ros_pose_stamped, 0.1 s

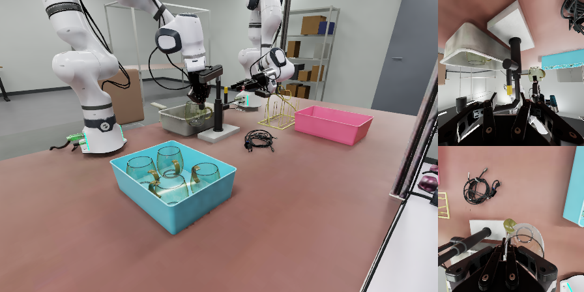R 257 -186 190, -5 20 -98, 11 -97 -21, 9. L 213 86 234, -39 -89 -23, 91 -41 2, 56. Camera 990 -823 429, -64 65 -40, 71 70 1
right_pose: {position: {x: 0.2574, y: -0.1860, z: 0.1898}, orientation: {x: -0.993, y: -0.056, z: 0.021, w: 0.103}}
right_gripper: {position: 0.0087}
left_pose: {position: {x: 0.2130, y: 0.0856, z: 0.2339}, orientation: {x: 0.662, y: 0.420, z: -0.516, w: 0.346}}
left_gripper: {position: 0.0557}

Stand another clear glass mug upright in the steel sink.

right_pose: {position: {x: 0.2130, y: -0.1741, z: 0.2037}, orientation: {x: -0.991, y: 0.062, z: -0.004, w: 0.116}}
right_gripper: {position: 0.0000}
left_pose: {position: {x: 0.2131, y: 0.0854, z: 0.2337}, orientation: {x: 0.661, y: 0.420, z: -0.516, w: 0.347}}
left_gripper: {position: 0.0562}
